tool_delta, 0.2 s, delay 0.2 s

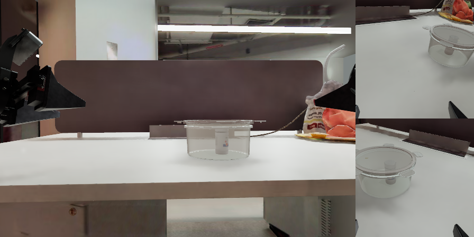R 270 -20 374, -49 17 86, 87 -3 50, 88. L -199 -14 392, 61 20 76, 79 -19 -58, 88. Camera 95, 0 1 100, 100 1 0

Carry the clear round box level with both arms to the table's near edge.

R487505537524499494500 L494510554478497513500
